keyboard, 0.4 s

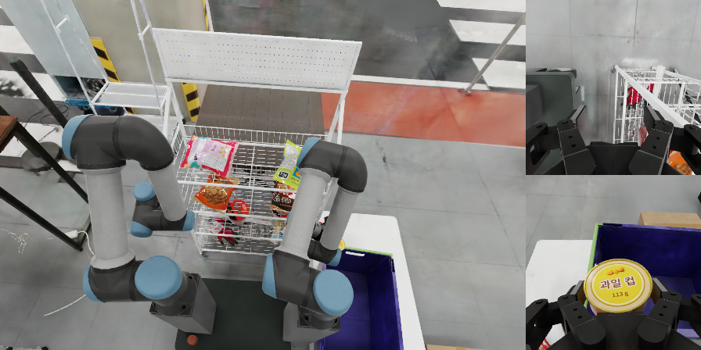R 376 1241 479, 74 66 -14, -10 -10 -99, 71. L -404 1179 575, 3 99 12, 2 -12 99, 64. Camera 1943, 2 82 57, 100 -3 0

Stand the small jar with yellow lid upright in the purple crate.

R> d83 f31 s64 e17 l1 x12 L> x1
